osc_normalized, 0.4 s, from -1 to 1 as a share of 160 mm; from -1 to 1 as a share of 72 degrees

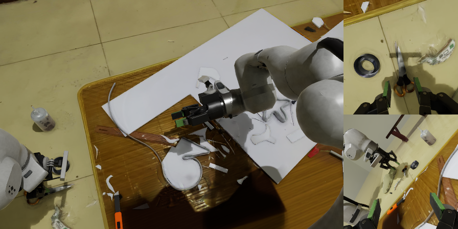R 491 -58 170, 1 99 -10, 71 -8 -70, 88. L 423 390 98, 1 0 -100, -99 10 -1, 46. Camera 80 67 936, 49 -14 -86, -28 -96 0

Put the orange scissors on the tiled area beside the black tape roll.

done
